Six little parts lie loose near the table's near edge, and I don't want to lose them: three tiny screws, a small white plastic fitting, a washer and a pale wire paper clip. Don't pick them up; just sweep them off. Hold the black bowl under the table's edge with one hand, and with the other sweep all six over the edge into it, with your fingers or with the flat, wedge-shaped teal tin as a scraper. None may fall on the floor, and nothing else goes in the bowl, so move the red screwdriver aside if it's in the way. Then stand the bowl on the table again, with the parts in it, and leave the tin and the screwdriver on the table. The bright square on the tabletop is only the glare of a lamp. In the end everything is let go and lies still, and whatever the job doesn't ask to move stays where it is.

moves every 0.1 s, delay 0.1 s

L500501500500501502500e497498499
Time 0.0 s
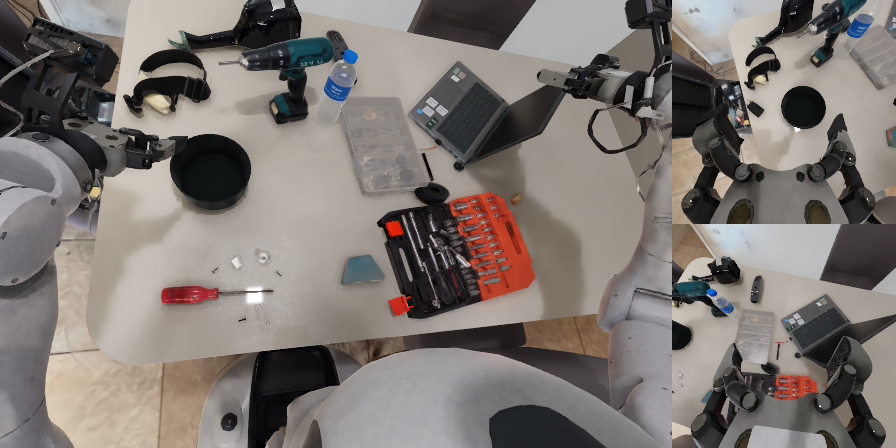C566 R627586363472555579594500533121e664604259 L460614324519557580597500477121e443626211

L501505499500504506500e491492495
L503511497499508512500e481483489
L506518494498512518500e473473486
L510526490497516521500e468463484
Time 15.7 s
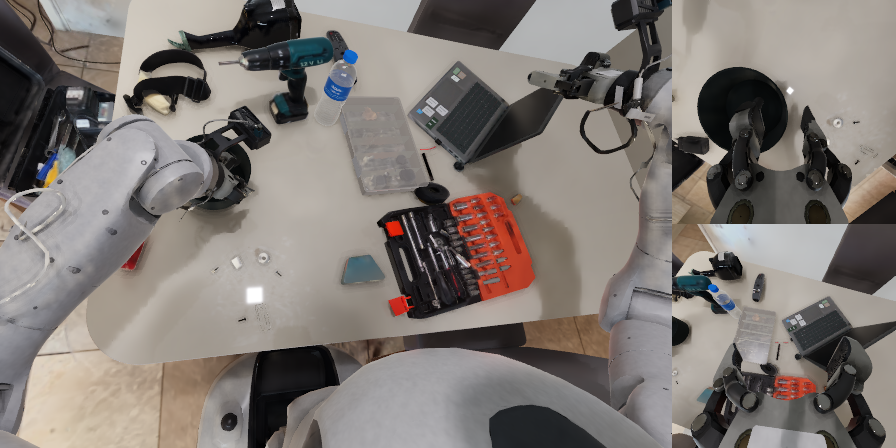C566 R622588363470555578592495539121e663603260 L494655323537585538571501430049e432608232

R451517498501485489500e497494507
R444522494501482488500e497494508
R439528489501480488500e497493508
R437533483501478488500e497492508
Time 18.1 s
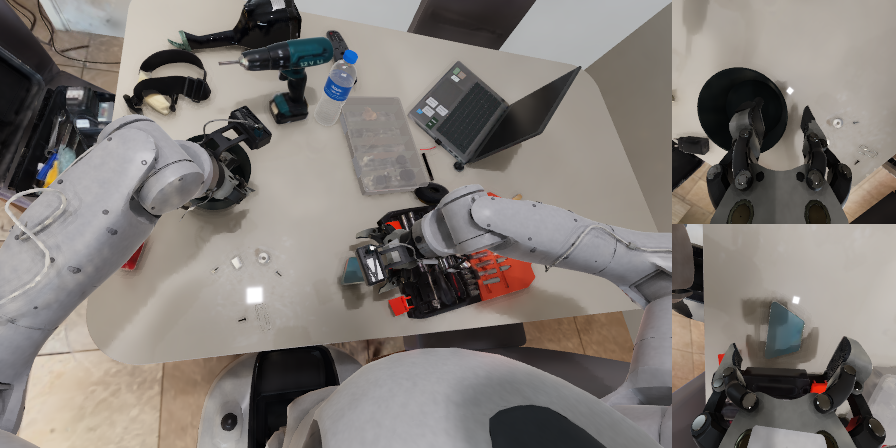C566 R563666287459590486467499595121e659586271 L494655323537585538571501430049e432608232

hold
R499509498500500500460 L500513500500500499487
R499517496500500500460 L500523500500500499487
R500515496499500500470 L499522497498500500491
R500513498499500500489 L500517497
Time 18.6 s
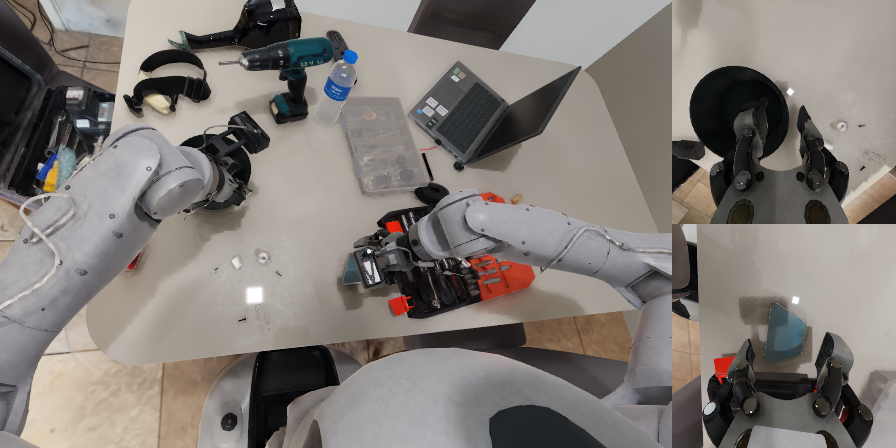C566 R562670286459590487467499594085e658587271 L494659324537585538571500430037e433609231

R500513500 L500515499
R501513499 L500517498
R501508499 L500511499
R500504500 L500509499
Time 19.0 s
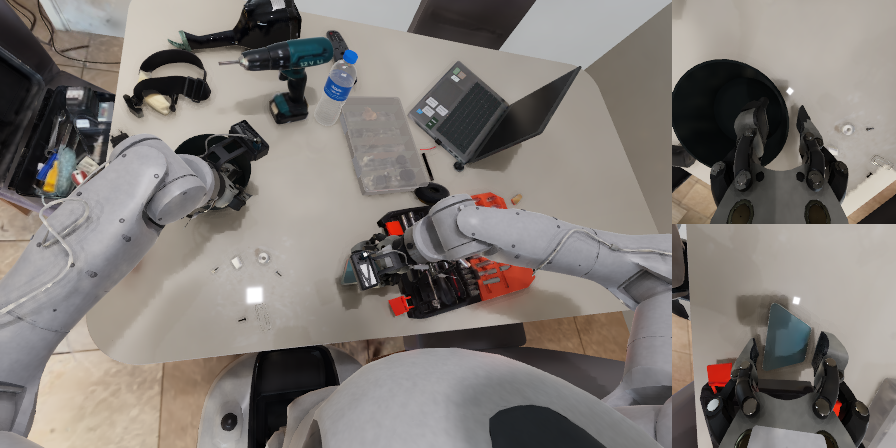C566 R562674286459590486467499594078e658589271 L494665324537585538571500430036e434611231

L500508499
L499509498
L499508499
L500508499
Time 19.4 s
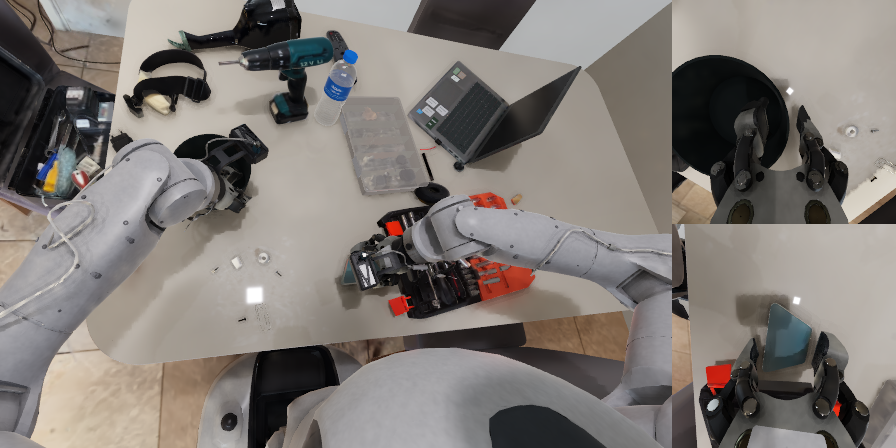C566 R562674286459590486467500594078e658590271 L494667324537585538571500430036e434612230

L500508499
L500508499
L500505499
L500503498
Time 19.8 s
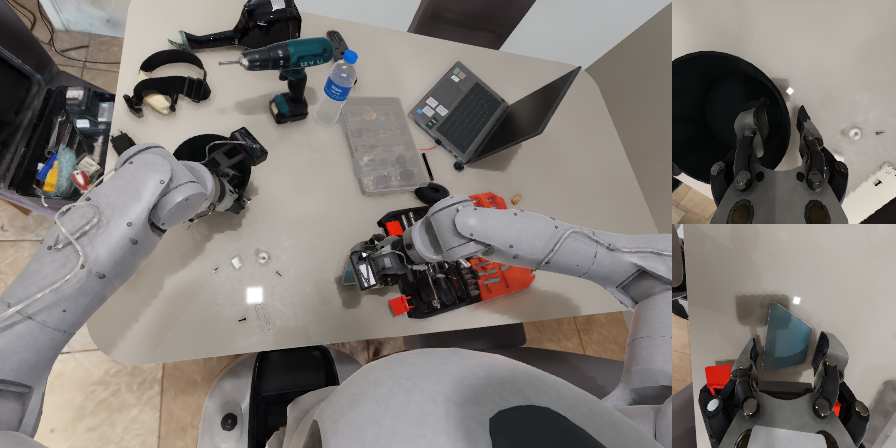C566 R562675286459590486467500594078e658590271 L494670324537585538571500430036e435612230

hold
hold
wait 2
R500500500500500500460 L500500500500500500464
R500500500500500500460 L500500500500500500464
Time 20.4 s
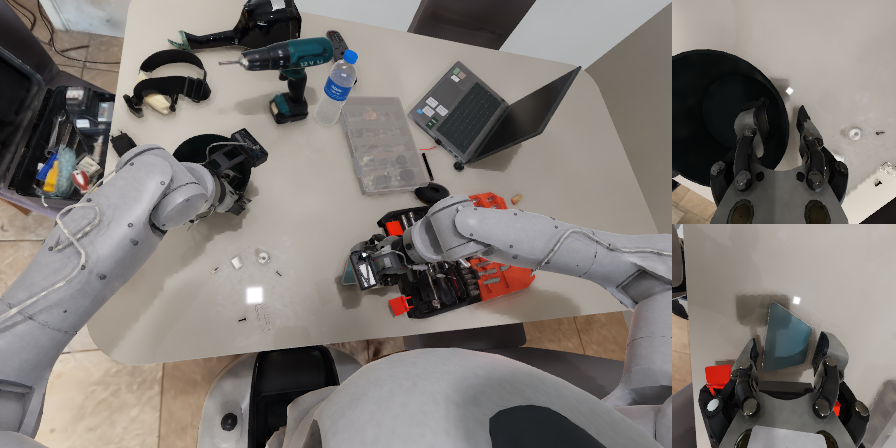C566 R562675286459590486467500594072e658590271 L494670323537585537571500430030e435612230

R500500500500500500460 L500500500500500500477
R500500500500500500460 L499500500500500500490
R500500500500500500460 L499500500500500500490
R500500500500500500460 L500500500500500500490
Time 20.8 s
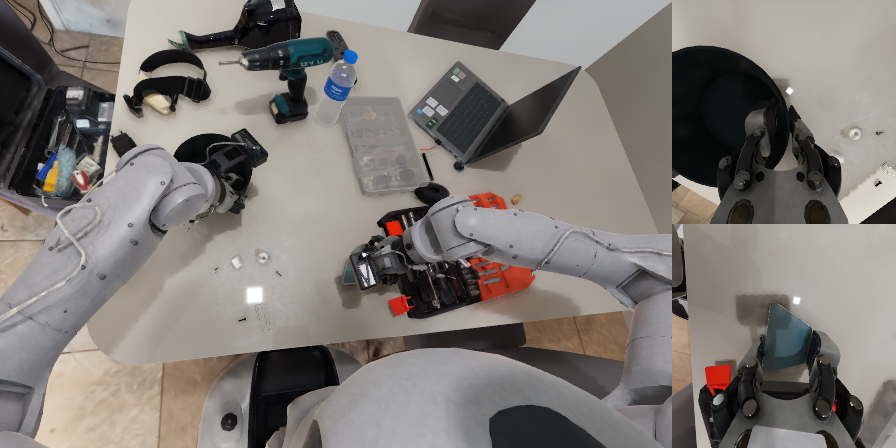C566 R562675286459590486467500594061e657590271 L494670323537585537571500430010e434612230

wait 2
R494488503500502500490 L499488491500502500490
R487476505500503500490 L498476483500503500491
R475479511501504501490 L496481476501505500491
R468490514501506501490 L495493470501506500491
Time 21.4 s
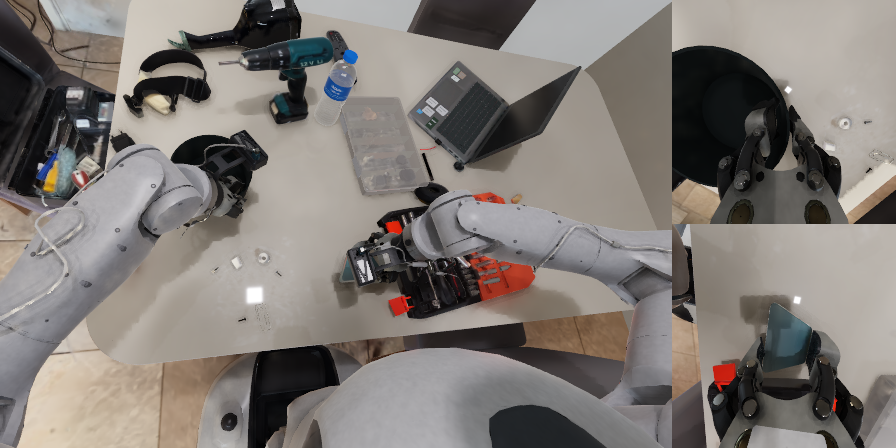C566 R559670287459590487471500596061e655588273 L494665318539585536569499427010e431609227

R466498513500506500490 L494501464500507501491
R465498512500506500490 L494500464500507501491
R465498512500506500490 L495500465500507500491
R466498512500506501490 L495501465500507500491
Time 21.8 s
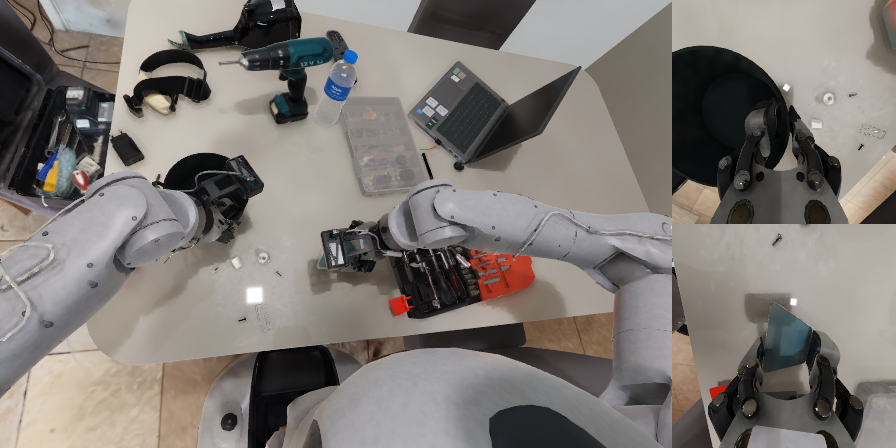C566 R546669293458590492481500598061e645590279 L492664305542585532561500421010e425600218

R466499512500507501490 L494501464500506501491
R466499512500507500490 L494501464500507501491
R465498511500506500490 L494500465500507501491
R464497511500506501490 L493501465499507501491
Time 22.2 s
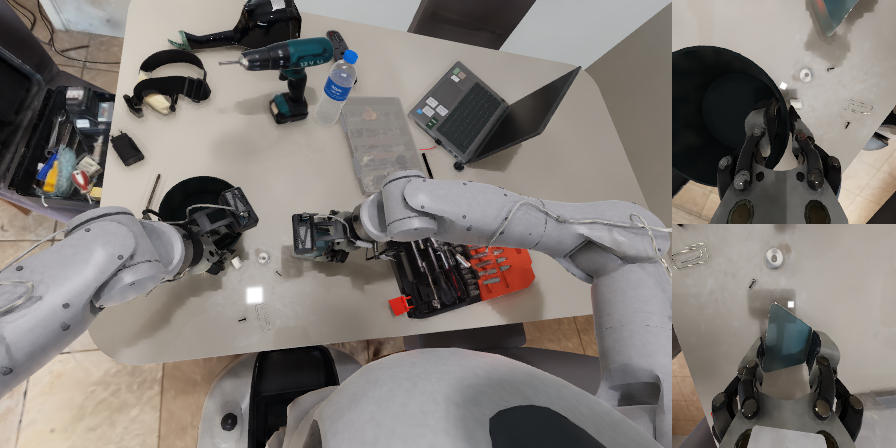C566 R533669298457590497491500600061e634592284 L491665291545585529553500415010e420587211

R465498511500506501490 L493501464499507501491
R465498512500507500490 L494501463499507501491
R470503510500506500490 L494502462499507501491
R474507507500504501490 L493502463499507500491
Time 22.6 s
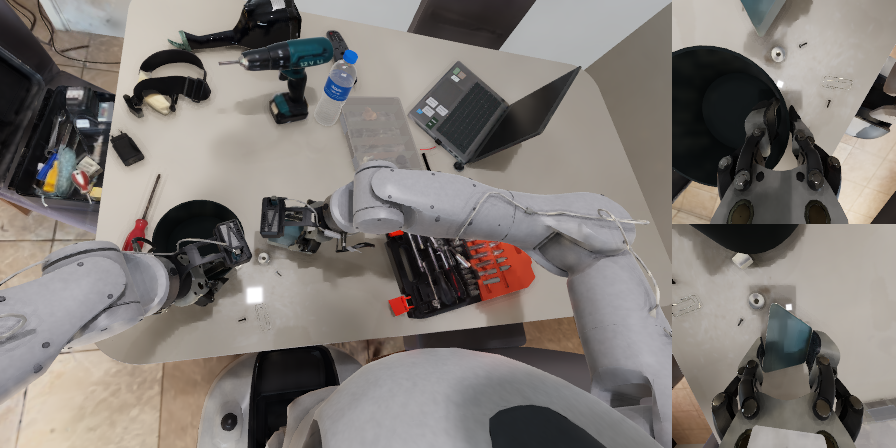C566 R520669303457590501501499600061e622594287 L489664277547585524545500411010e419569209

R486513503 L493502463499507501491
R495516500 L493502463499507501491
R500511499 L494502463499507500491e510464507
R500504499 L493502463499506501491e510467507
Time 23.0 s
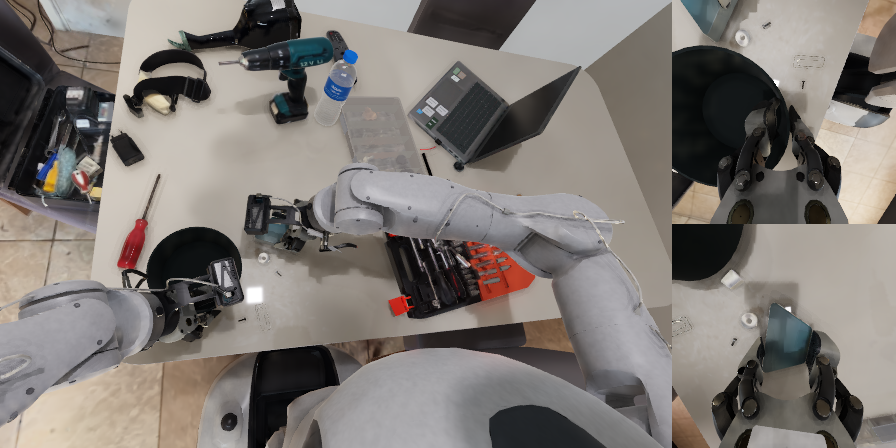C566 R515674304457590503504499600061e616596287 L487664263550584519535501406010e421553209

L493502462499507501491
L494501463499507500491
L493501464499506500491
L494501463499506500491
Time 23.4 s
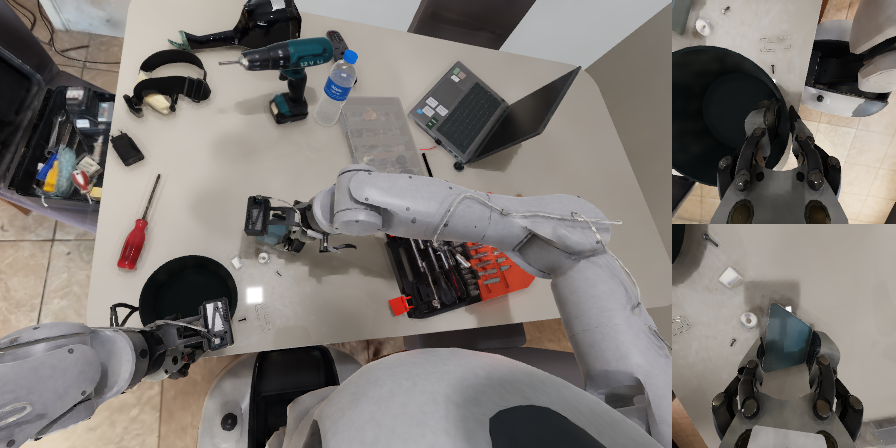C566 R515675304457590502504499600061e616597287 L485665248551585514526501403010e425542212

L494501463499507501491
L494501463499507500491
L494500464499507500491
L493501463499506500491
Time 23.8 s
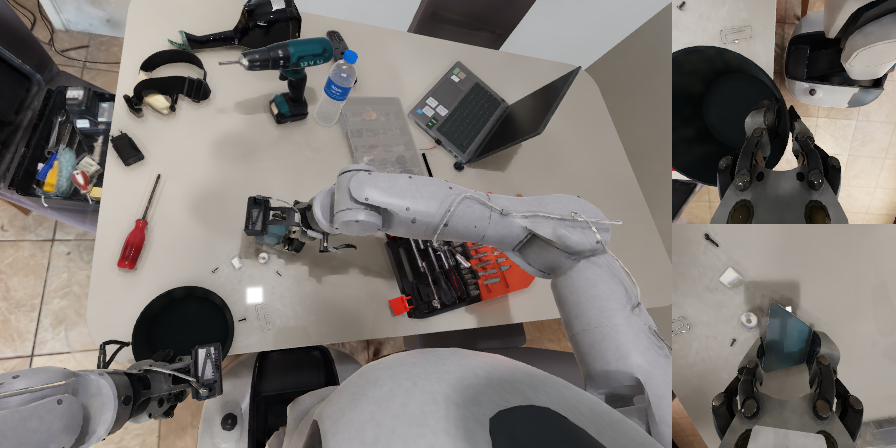C566 R515675304457590502504499600060e616597287 L483665234552585509515501401010e428537214

L494501464499506500491
L494501463499506500491
L494500464499507500491
L494500463499507500491
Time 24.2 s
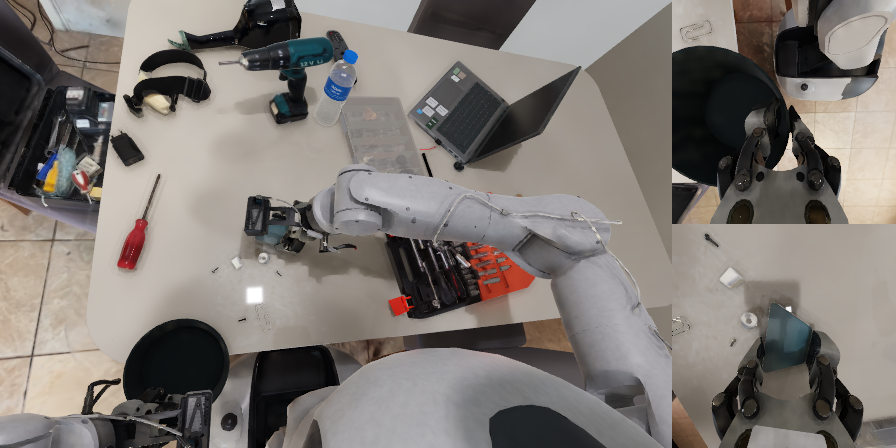C566 R515675304457590502504499600060e616597287 L481666220553585504505501400010e429534216

L494500464499507500491
L493501463499506500491
L498509469499507500491
L503516472499508500491
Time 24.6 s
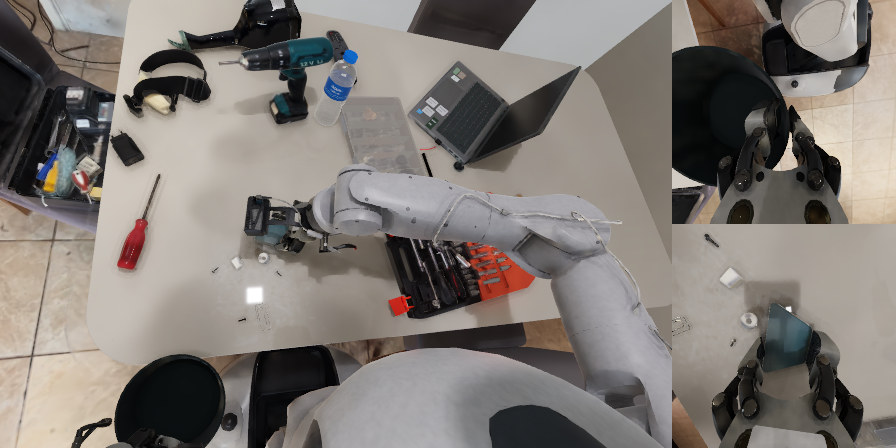C566 R515675304457590502504499600060e616597287 L478666206553585498495501400010e429536218

L511524486500507500491
L515529495499505500491
L518531503500505498491
L518531504501505498491
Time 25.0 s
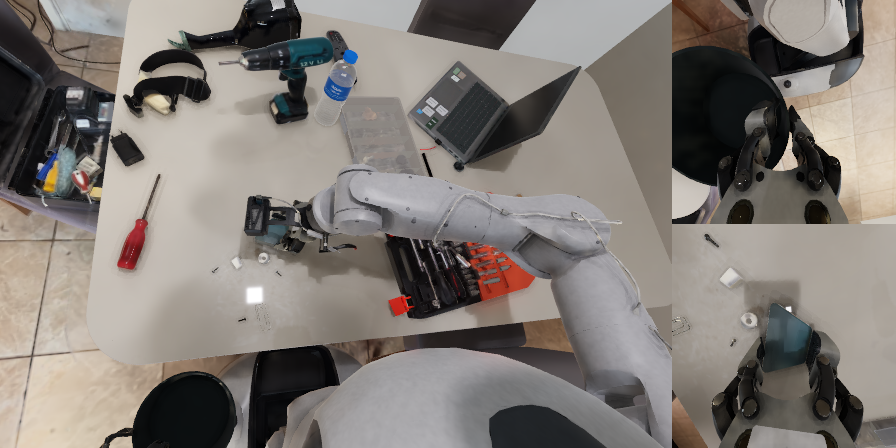C566 R515675304457590502504499600060e616597287 L482676200551585491485499401010e423548215

L517531504501505499491
L518531504501505499491
L518532505501505499491
L518531505501505499491
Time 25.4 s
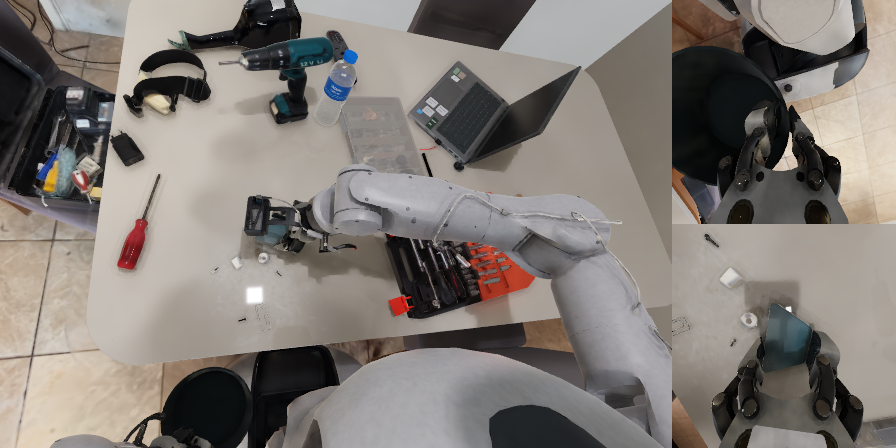C566 R515675304457590502504499600060e616597287 L488689201551585487477499403010e419565209

L520526513501504499491
L522521519501503500491
L522512526
L519504525
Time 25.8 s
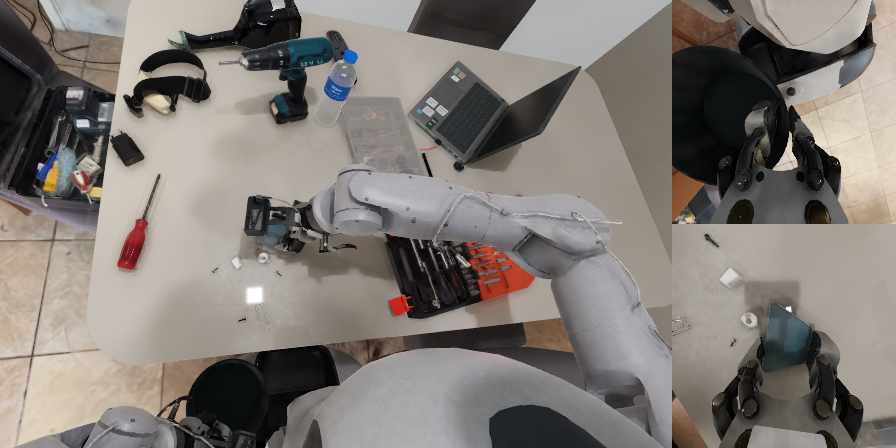C566 R515675304457590502504499600060e616597287 L495699205550585483471498404010e419580203

L515501523
L509500514
L508499512
L507500511
